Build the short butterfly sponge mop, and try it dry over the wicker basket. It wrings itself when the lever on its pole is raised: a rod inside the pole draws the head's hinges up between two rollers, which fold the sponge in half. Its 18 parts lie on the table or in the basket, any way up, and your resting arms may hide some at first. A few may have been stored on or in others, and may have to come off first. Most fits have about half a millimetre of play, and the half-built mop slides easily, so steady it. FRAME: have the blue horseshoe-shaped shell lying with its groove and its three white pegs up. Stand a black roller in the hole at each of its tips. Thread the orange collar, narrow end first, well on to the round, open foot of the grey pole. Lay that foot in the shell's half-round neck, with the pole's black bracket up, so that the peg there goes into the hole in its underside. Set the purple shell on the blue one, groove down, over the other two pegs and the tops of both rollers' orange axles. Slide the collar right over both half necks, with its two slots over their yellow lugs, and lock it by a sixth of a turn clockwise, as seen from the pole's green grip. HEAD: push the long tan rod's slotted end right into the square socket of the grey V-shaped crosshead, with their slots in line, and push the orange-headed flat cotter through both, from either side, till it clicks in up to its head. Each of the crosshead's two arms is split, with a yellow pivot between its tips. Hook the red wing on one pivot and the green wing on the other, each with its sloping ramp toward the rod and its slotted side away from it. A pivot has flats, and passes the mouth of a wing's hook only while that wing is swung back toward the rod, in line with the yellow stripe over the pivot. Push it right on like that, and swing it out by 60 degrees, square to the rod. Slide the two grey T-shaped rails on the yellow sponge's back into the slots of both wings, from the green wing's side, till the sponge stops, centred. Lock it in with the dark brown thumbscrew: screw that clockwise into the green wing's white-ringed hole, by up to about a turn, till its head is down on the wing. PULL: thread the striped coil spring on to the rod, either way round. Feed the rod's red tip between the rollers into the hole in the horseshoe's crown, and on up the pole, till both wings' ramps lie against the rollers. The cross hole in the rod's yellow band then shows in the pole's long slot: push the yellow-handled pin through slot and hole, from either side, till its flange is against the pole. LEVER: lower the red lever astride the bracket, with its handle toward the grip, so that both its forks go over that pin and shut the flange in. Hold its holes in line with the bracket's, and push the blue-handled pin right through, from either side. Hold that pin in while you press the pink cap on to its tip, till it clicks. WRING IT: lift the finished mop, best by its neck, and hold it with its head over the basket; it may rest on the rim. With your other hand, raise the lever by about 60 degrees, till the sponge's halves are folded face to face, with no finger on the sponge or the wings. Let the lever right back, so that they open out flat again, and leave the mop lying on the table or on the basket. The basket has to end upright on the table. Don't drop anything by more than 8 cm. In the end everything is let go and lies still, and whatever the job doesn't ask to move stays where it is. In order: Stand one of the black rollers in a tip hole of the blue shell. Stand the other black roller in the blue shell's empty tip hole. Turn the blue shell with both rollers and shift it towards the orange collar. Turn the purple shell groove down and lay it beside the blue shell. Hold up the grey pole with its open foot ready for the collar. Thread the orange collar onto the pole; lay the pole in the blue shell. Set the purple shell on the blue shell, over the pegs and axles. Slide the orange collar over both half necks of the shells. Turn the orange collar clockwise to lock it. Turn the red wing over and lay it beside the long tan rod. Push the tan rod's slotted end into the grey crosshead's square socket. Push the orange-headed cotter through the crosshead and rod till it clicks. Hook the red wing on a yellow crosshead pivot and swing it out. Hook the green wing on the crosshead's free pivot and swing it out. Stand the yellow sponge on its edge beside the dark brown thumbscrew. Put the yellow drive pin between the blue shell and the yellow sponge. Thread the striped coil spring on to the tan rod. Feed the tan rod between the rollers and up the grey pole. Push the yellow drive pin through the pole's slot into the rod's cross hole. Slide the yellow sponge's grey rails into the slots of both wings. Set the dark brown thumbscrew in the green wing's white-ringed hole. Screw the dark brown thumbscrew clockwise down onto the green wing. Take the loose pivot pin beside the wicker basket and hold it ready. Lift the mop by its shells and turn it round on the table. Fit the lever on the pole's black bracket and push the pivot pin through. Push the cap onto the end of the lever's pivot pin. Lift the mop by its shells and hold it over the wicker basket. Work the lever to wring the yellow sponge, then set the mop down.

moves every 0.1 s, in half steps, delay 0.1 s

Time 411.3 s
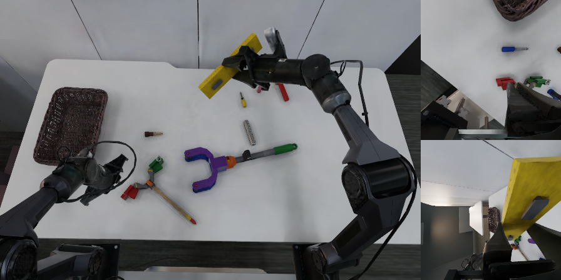C566 R515649366421545541549587499052 L432702305504598519559482579016

L520370505559492481518
L520370507559492481513
L521370511557492481506
L522368515557490479500
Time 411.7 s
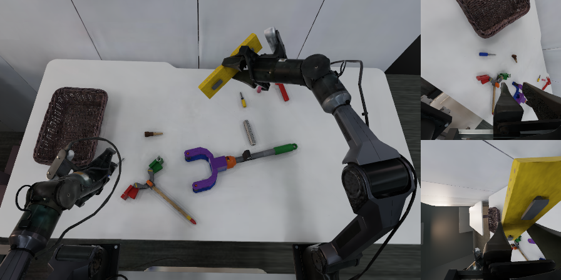C566 R515649366421545541549587499052 L435676307513582556551446567037

L528362522549490473500
L532360527543492468500
L540360535534494462500
L547364539526494458500
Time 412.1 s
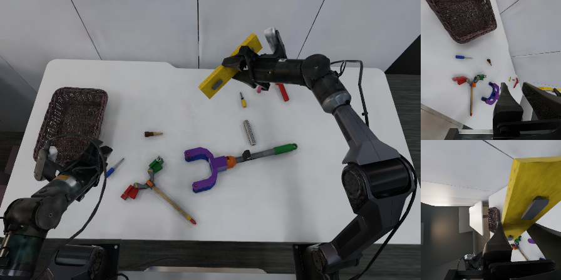C566 R515649366421545541549587499052 L439656310520565574539426555037

L563382552509492446500
L576402563494492436500
L587442575473492428500
L593470579460494426500
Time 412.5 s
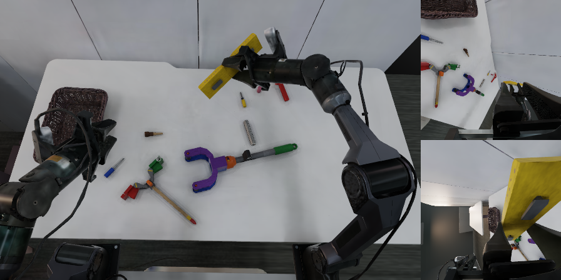C566 R515649366421545541549587499052 L449636318534552578512415551037

L597490580452494426500
L600500577448494425500
L600504575444494426500
L600500575444494428500
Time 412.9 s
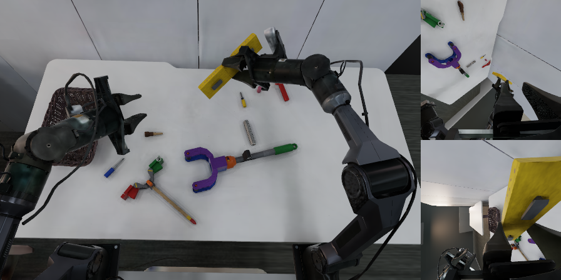C566 R515649366421545541549587499052 L465635334555553565473438574037

L602504575442494428500
L602510575440494429500
L601522573437492432500
L599532572436494434500
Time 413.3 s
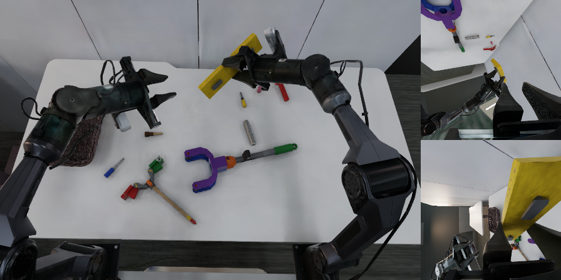C566 R515649366421545541549587499052 L479636346570547553454474585037

L600532569434494434500
L601530571433494433500
L571518544455498454500
L539508517475500475500
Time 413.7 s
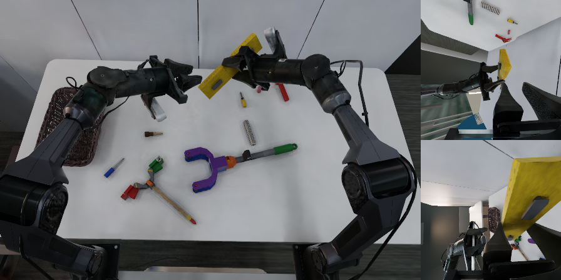C566 R515649366421545541549587499052 L494643359582537543447521582037

L516500500491502490500
L511498495497502495500
L511500495
L511502495
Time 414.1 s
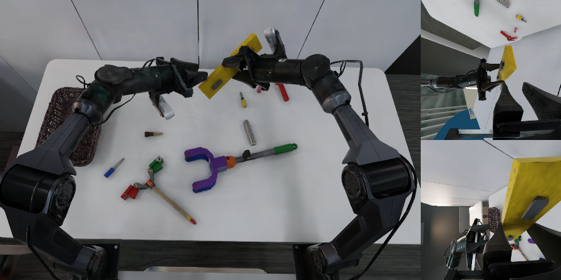C566 R515649366421545541549587499052 L496643361584534542448529580037

L507504496
L505504497
hold
hold
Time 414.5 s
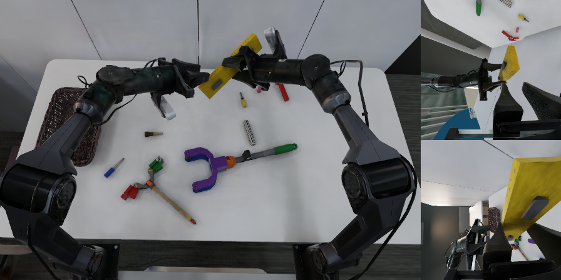C566 R515649366421545541549587499052 L497643360585533541449530581037

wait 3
L516508504
L529512509
L532512510
L527508516
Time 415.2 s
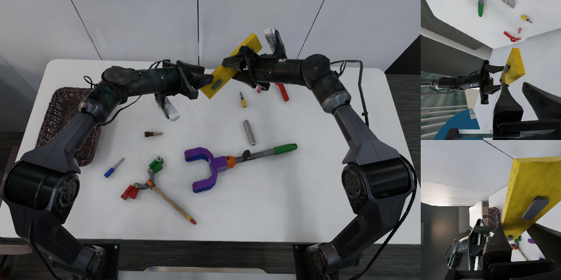C566 R515649366421545541549587499052 L501646360586534539451532581037

L519504518
L517502516
L510500514
L510500514
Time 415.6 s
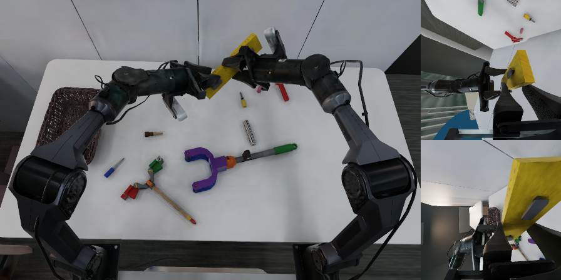C566 R515649366421545541549587499052 L505647361586534539451532581037

L510498514
L512500515
L512500514
L505498513
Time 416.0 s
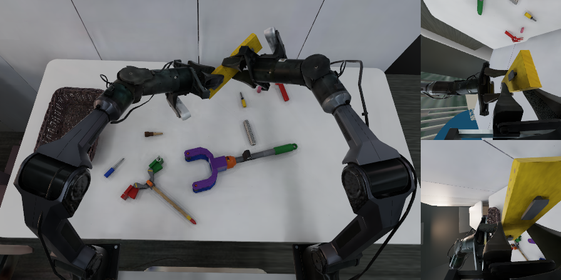C566 R515649366421545541549587499052 L507648362586534539451531581037

L501496510
L498494509
L498494507
L498494507
L498494507
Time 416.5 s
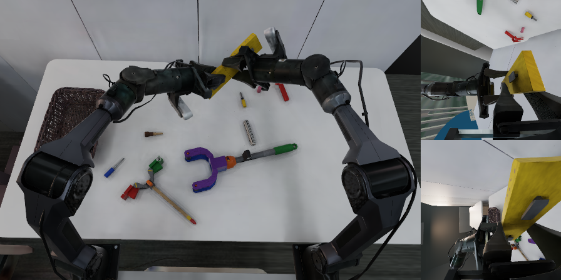C566 R515649366421545541549587499052 L508648363586534539451531581037

L498494507
L497496505
hold
hold
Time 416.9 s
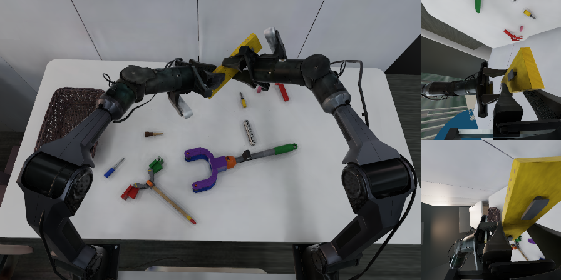C566 R515649366421545541549587499052 L507648364585533541450531581037

hold
L500500500498500500464
L500500500498500500464
L498502500500500500479
L501502498500500500487
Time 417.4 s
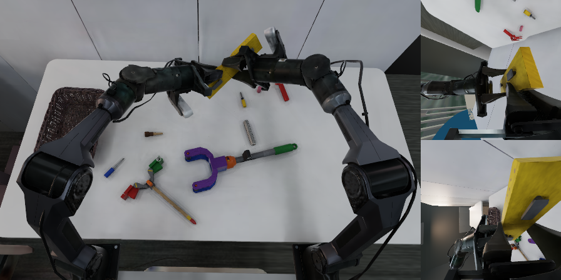C566 R515649366421545541549587499052 L507647364585533541449531580015

L501502498500502500487
L501502498500502500487
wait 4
R500500502500500498515
R500500502498500499515
R500500500498500500513
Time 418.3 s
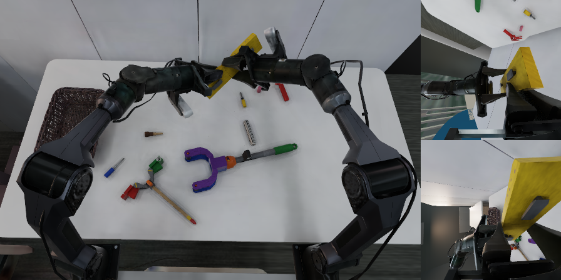C566 R515648366421545541548587499064 L507648364585533540450531580015

hold
R500504500
R500504500
hold
R500504498
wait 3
R514494492
R528488487
R532484481
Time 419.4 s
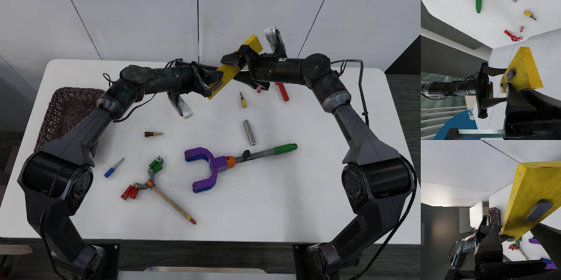C566 R515648366421545541548588498066 L508648364585533540450531581015

R525484485
R521484486
R519486487
R519488485
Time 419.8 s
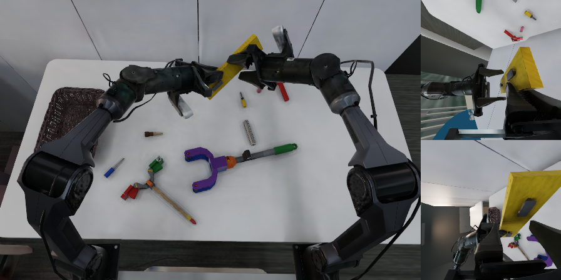C566 R519646365421545541548588498066 L508648364585533540450531581015

R519488487
R519488485
R517488485
R517488487
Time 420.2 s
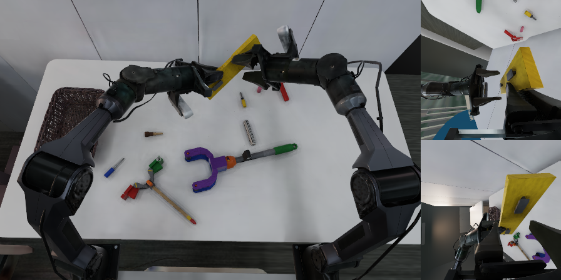C566 R522645363421545541548588498066 L508648364585533540450532581015

R512492491
R508494492
R504496493
R504496493
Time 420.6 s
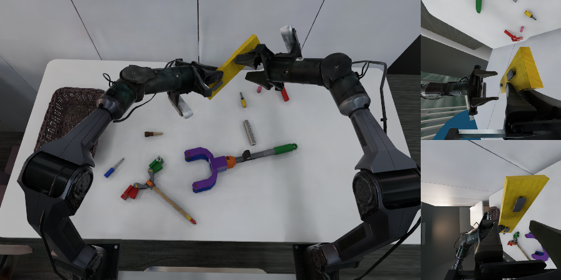C566 R523644363421545541548588498066 L508648364585533540450532581015

R504496493
R504496493
R503498495
hold
hold
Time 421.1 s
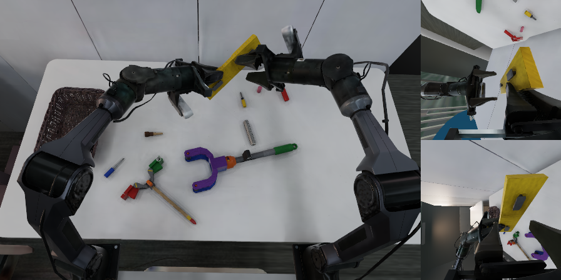C566 R523643362421545541548588499066 L508648364585533540450532581015

hold
hold
L486526503501504506490
L475554508503508514490
L470578510503512518490
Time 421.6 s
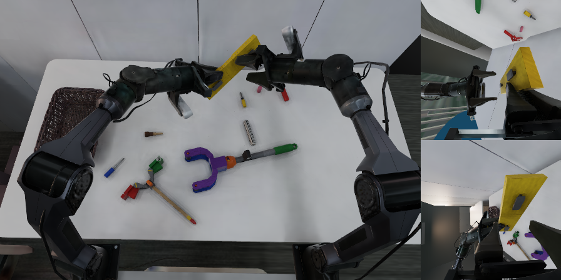C566 R524644362421545541548587499066 L507648364585534540450530581015

L477570506500510515490
L476578502500512516490
L474582503501514518490
L470592504502516522490
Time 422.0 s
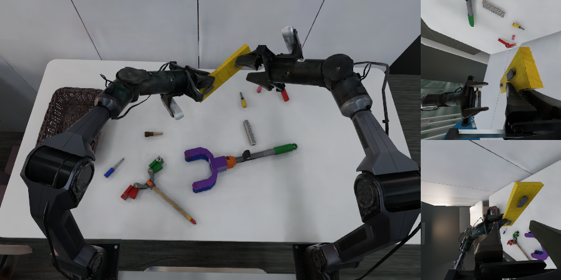C566 R524644362421545541548587499066 L502658367584539538451525584015

L476574502500514516490
L475574500500514516490
L473578501503516518490
L468588504503516520490
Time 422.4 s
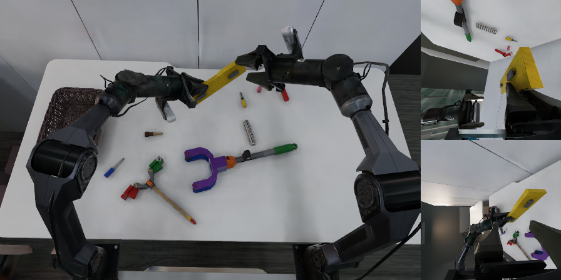C566 R524644362421545541548587499066 L497669368582546534454519587015

L476570502502514516490
L476568502502514516490
L474570505503516518490
L469580506503516520490
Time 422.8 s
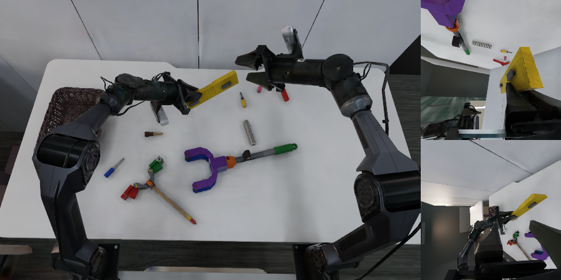C566 R524644362421545541548587499066 L493681369579553530457514589015

L474564503502514516490
L474566503502514516490
L472572505503516518490
L469578506503516518490
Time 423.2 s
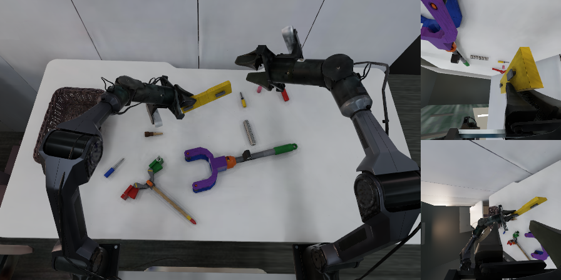C566 R524644362421545541548587499066 L488691371576559526461509592015

L474566503502514516490
L477558500502512514490
L482548501501512512490
L482544503502510510490
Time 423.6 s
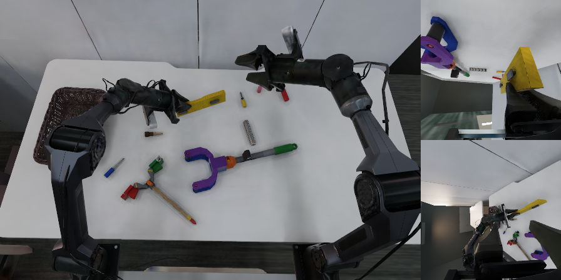C566 R524644362421545541548587499066 L484702372572565523467504594015

L482542503501510510490
L485536500500508508490
L487530499500508508490
L489528499500508506490
